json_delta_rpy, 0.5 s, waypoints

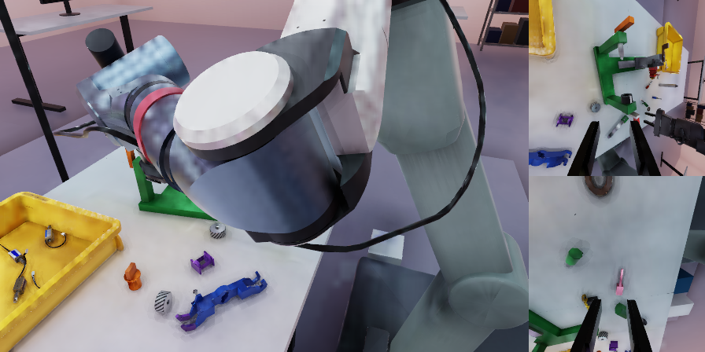R 150 -87 70, -1 15 -99, -98 19 4, 30. L 285 216 206, 25 -56 -79, 1 -82 58, 38. Camera -87 676 538, 33 -77 -54, -92 -39 -1

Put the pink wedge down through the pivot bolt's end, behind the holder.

{"right": {"position": {"x": -9.7, "y": 1.7, "z": -3.5}, "rotation": {"roll": -3.2, "pitch": 0.3, "yaw": -2.4}, "grip": 0.67}, "left": {"position": {"x": 0.0, "y": 0.2, "z": -0.2}, "grip": 0.82}}
